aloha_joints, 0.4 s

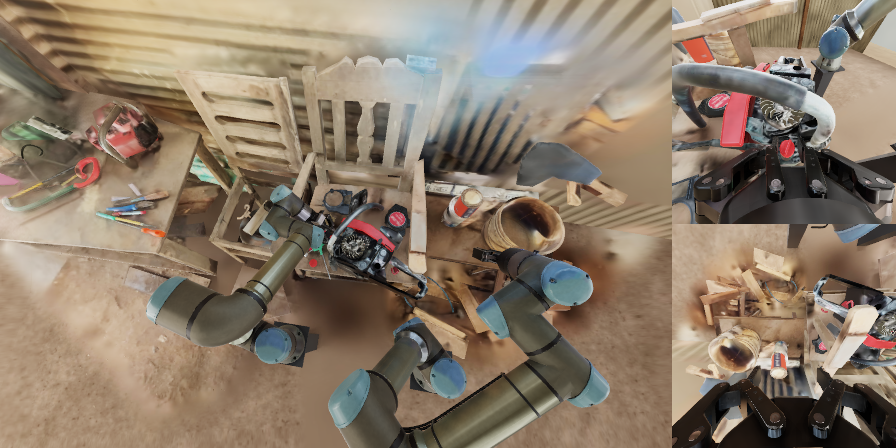R joints 44 -127 110 -95 -71 -40, 372 -369 420, 48 -1 -88, 2 100 0, 87. L joints 77 -83 115 -119 -130 -83, 446 159 165, -20 -61 -76, -95 31 0, 35. Camera 81 3 1206, 38 13 -92, 16 -98 -8
[1.340, -1.450, 2.013, -2.071, -2.268, -1.447, 0.39, 0.761, -2.211, 1.913, -1.653, -1.237, -0.705, 1.00]

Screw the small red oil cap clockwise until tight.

[1.341, -1.450, 2.013, -2.071, -2.268, -1.447, 0.00, 0.761, -2.211, 1.913, -1.653, -1.237, -0.705, 1.00]
